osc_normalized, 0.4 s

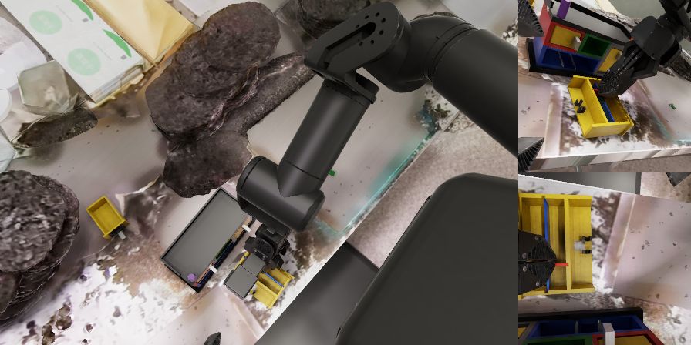R 237 18 40, -4 25 -97, 99 13 -1, 3. L 166 154 81, 62 -62 -48, -70 -17 -69, 108. Camera 178 68 946, 22 -23 -95, -72 -69 0

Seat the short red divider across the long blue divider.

[0.005, -0.001, 0.002, 0.003, 0.005, -0.001, 0.67, 0.000, 0.000, 0.000, 0.000, 0.000, 0.000, -1.00]
